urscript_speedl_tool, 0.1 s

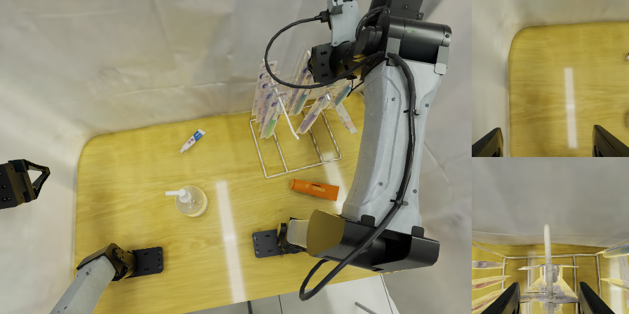R 183 410 356, -15 78 61, 97 0 24, 41. L -384 397 100, -10 86 49, 99 2 16, 61. Camera 723, -1 95 32, 100 1 0

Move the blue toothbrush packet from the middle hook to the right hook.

speedl(in_tool([0.010, -0.004, -0.004, -0.01, 0.03, -0.01]), a=5) # right
rq_move(158) # right
speedl(in_tool([0.000, 0.000, 0.000, 0.00, 0.00, 0.00]), a=5) # left
rq_move(95) # left
